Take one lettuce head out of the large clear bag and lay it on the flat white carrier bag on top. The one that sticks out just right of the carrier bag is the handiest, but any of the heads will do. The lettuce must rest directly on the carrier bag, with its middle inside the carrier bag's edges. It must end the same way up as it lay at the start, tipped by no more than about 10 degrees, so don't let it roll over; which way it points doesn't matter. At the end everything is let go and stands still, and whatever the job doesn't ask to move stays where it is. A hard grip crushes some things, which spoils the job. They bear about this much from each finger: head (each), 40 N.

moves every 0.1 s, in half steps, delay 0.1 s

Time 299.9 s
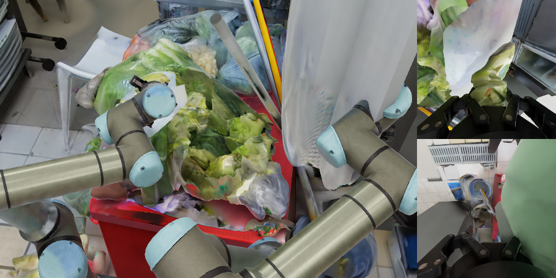C548 R593721444510588547402500520088 L460733504484559579420445524075

L500510500
L500500500
L500500500
hold
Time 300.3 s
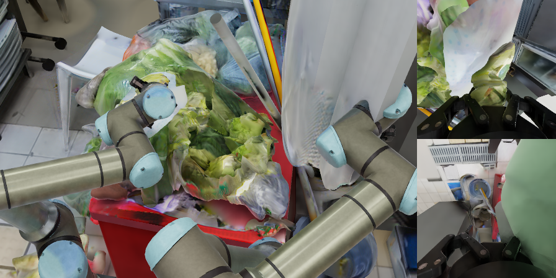C548 R593721444510588547402500520088 L460734504484559579420445524075

hold
hold
L500502500500500500514
L500502500500500500513
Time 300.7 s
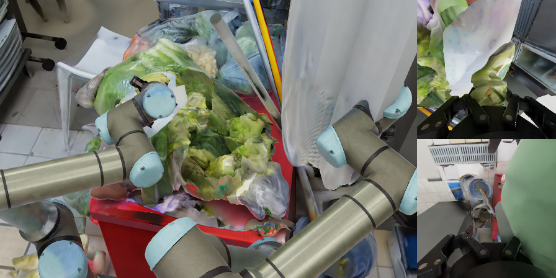C548 R593721444510588547402500520088 L460733504483559579420445524075

L500502500500500500513
L500502500500500500507
hold
hold
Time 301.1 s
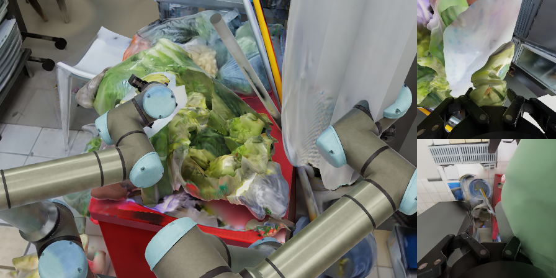C548 R593721444510588547402500520088 L460734504484559579420445524088

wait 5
L502490488
L506482477
L511464455
L513454443
L515440427
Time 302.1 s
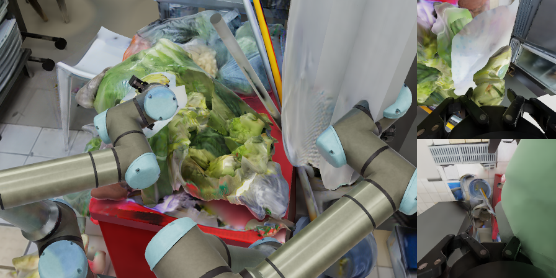C548 R593721444510588547402500520088 L461730498483559579420445524088

L516436420
L515444429
L512454445
L506476473
